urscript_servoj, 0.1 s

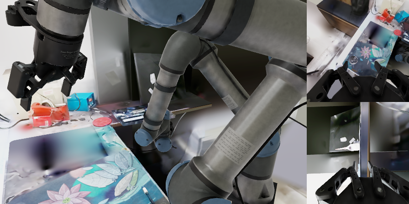R joints -88 -134 -117 -109 -44 -89, 620 -506 5, 72 -69 0, 1 2 -100, 44. L joints -44 -54 -111 -84 71 40, 376 265 420, 47 0 -88, 1 -100 0, 88. Camera -49 529 596, 49 -79 -37, -85 -52 0
servoj([-1.5426, -2.3395, -2.0368, -1.9051, -0.7752, -1.5603]) # right
rq_move(126) # right
servoj([-0.7749, -0.9438, -1.9351, -1.4677, 1.2315, 0.7049]) # left
rq_move(0) # left

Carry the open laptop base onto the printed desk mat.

servoj([-1.5579, -2.3497, -2.0077, -1.9294, -0.7904, -1.5634]) # right
rq_move(153) # right
